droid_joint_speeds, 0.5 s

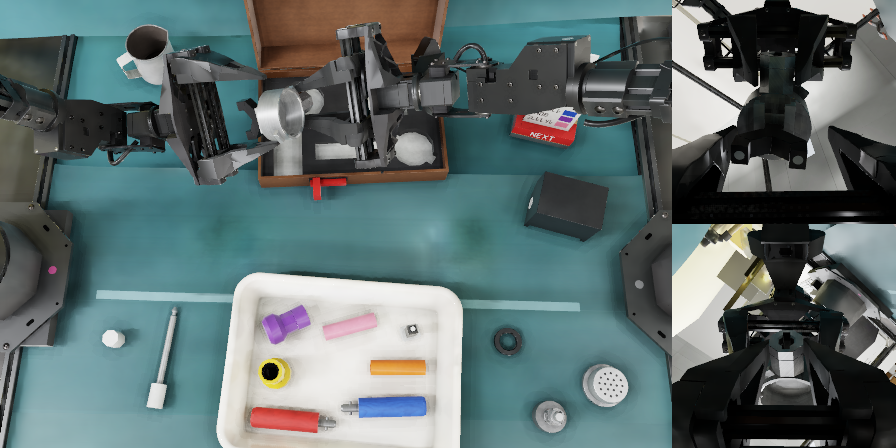R joints -25 11 26 129 24 0, 170 47 191, 9 94 -32, -77 -15 -63, 24. L joints 41 13 54 -140 90 25, 149 86 214, -4 -95 30, 77 16 62, 68. Camera -159 -11 792, 30 3 -95, 2 -100 -2

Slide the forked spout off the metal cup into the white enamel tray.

[0.03, 0.03, 0.01, 0.01, 0.02, 0.08, 1.00, 0.31, 0.05, 0.20, 0.42, 0.33, 0.16, 0.02]
